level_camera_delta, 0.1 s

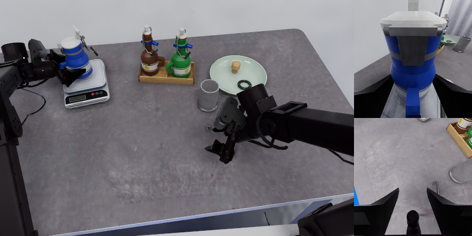R 96 633 407, -59 77 26, 39 -1 92, 65. L -338 627 700, 77 30 56, 60 -5 -80, 74. Camera 717, 0 80 60, 100 0 0

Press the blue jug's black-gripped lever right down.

R500500500500500500501 L497490507507499502458
